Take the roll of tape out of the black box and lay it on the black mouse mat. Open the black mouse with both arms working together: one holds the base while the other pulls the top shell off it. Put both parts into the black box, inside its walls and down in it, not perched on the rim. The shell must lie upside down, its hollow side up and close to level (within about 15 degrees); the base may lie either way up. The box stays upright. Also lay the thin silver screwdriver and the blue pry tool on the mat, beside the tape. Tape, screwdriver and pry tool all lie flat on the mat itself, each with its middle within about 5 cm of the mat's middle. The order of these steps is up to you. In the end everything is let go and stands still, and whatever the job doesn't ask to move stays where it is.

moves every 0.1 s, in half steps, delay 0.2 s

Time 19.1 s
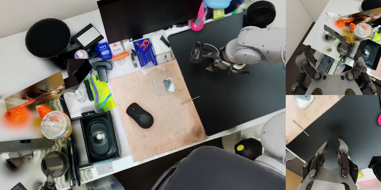C576 R564780346469595507523500597026e635667313 L416739241443557559574503568121e505738156

R430498485502476504500
R428496487503478505496
R427496486503478505500
R427498486502476504500
R427496486502476504500
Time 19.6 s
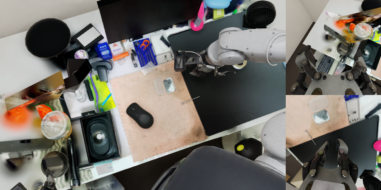C576 R548780342465594501502499600024e629674318 L416739241443557559574503568121e505738156

R427496486502476504500
R427496486502476504500
R427496486502478504500
R427496486503478505500
R427496486503476505500e459544509
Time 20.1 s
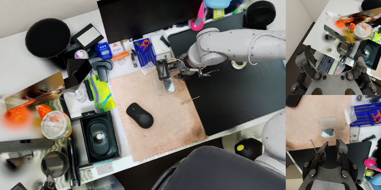C576 R531780338464593494480498598023e620683323 L416739241443557559574503568121e505738156

R428496484502476504500e457546509
R431502481499478504500
R431502481499478504500
R427496486502478504500
R426494484502478504500
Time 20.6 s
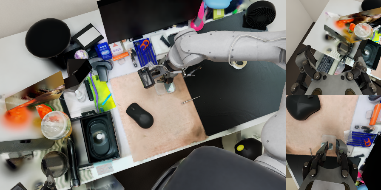C576 R513780333463592487458496591023e608693326 L416739241443557559574503568121e505738156

R427494483502478504500
R428496484502476504500
R430498483502476504495
R428498484502478504495
R428498481502478504500
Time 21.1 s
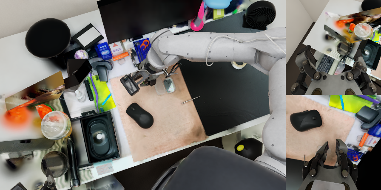C576 R497779329464591481442494581022e594698327 L416739241443557559574503568121e505738156

R428498481502478504500
R455498487500486503500
R461498489500486503500
R461502492500482503500
R457502488500482503500
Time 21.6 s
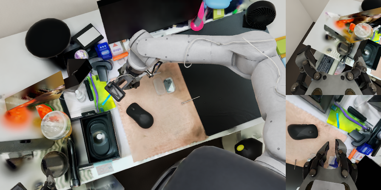C576 R483779326465591476428491569018e580701327 L416739241443557559574503568121e505738156

R474502493501490501500e465480503
R480504493e473476506
R484506499503496500500
R481508497
R484508494
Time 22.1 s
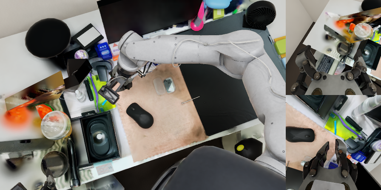C576 R476780324467590473422489561018e571699326 L416739241443557559574503568121e505738156

R487506494e479484503
R487506494e478478504
R487504502
R489504501500498500500
R493502499
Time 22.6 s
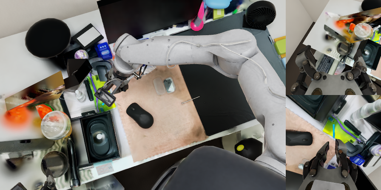C576 R473782322467590472421490561018e567698326 L416739241443557559574503568121e505738156

hold
hold
hold
R491522492
R485538487500496500500
R491540484
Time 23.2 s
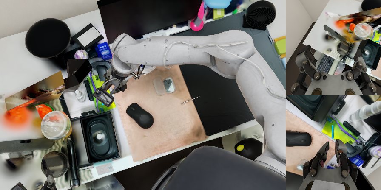C576 R471782322467590472421489560018e564698325 L416739241443557559574503568121e505738156

R494532486
R494528489e477496493
R494526489e476490494
R494520497503498500500
R494514497
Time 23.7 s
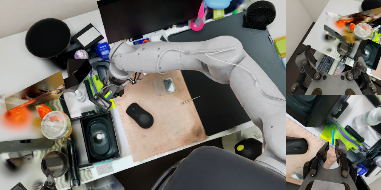C576 R468791319467590471420490559018e559700322 L416739241443557559574503568121e505738156

R496512496
R497514495
R497516495e481494494
R497516495e481492494
R499508501
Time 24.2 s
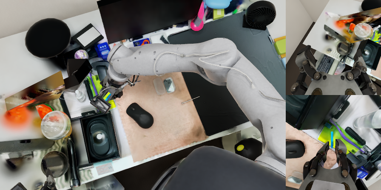C576 R467794318467590471420489558018e556700321 L416739241443557559574503568121e505738156

R497502500500498500494
R497500500500500500494
R499500501500500500491
R499500499500500500492
R500500500500500500494
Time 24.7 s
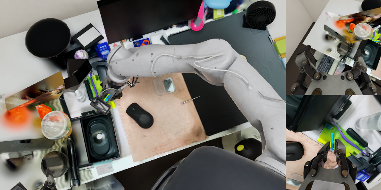C576 R467795318467590471419489558010e554699320 L416739241443557559574503568121e505738156

R500500500500500500495
R500500500500500500495
R500500500500500500495
R500500500500500500504
hold
hold
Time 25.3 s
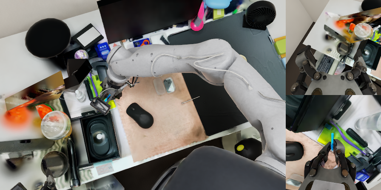C576 R467795318468590471419489558007e554699320 L416739241443557559574503568121e505738156

hold
R504472504
R509444508
R511428515
R512428516
R528440517500510500500
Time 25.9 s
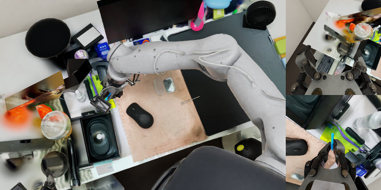C576 R468789318468590471419490558007e558696323 L416739241443557559574503568121e505738156

R542450519501518501500
R561474519501524501500e579470528
R568490518499530501500e583478521
R576502517499530499500
R576504514499532499500
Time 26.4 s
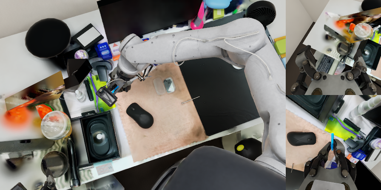C576 R479777322463590477430489571007e574688330 L416739241443557559574503568121e505738156

R577508513499532499500
R579508511499530499500
R577506513499530499500
R576506511499530499500
R576506511499532499500
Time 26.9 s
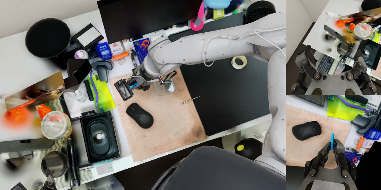C576 R496778327457590489453489588007e594685331 L416739241443557559574503568121e505738156

R576506511499532499500
R576506511499530499500
R577508510499530499500
R577508510499532499500
R577506510499532499500
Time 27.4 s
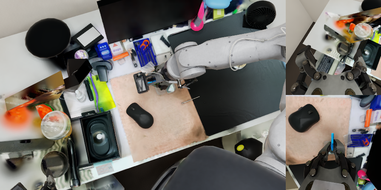C576 R514778330456590501480489597007e610682327 L416739241443557559574503568121e505738156

R576506511499532499500
R576506511499532499500
R576506511499530499500
R576506511499530499500
R576506511499532499500
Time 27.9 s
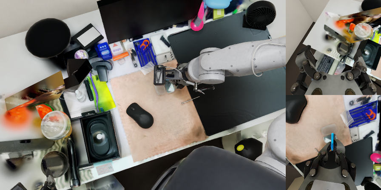C576 R532779334458590513508489599007e624678321 L416739241443557559574503568121e505738156

R574506510499532499500
R574506510500532497500
R576506511500532497500
R574506510499532499500
R576506511499532499500
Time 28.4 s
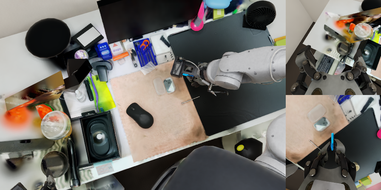C576 R550780337464590525536489592007e633673315 L416739241443557559574503568121e505738156

R576504511499530499500e519466479
R576504511500530500500e516466482
R579506511500530497500
R577506510500532497500
R574506510499532499500
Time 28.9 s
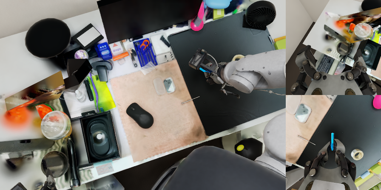C576 R566781341471590533559490580007e638667309 L416739241443557559574503568121e505738156

R574506510499532499500
R567516515501530499500
R554524511501524499500
R534520507500514500500
R513524504
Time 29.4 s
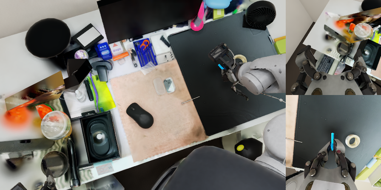C576 R583783344481590539579490561007e642664305 L416739241443557559574503568121e505738156

R503528500
R500528497
R500524500
R500520500
R500516500
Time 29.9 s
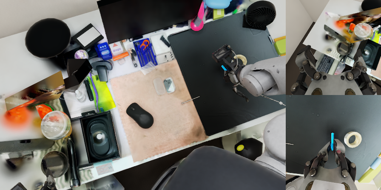C576 R586789344483590540581490558007e640667307 L416739241443557559574503568121e505738156

R500512500
R500512500
R500514500
R500514500
R500508500499500499514
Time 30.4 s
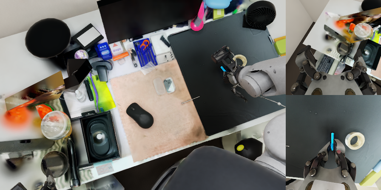C576 R586793344483590540581490558007e638669310 L416739241443557559574503568121e505738156

R499504499499500499510
R499500501500500500506
hold
hold
hold
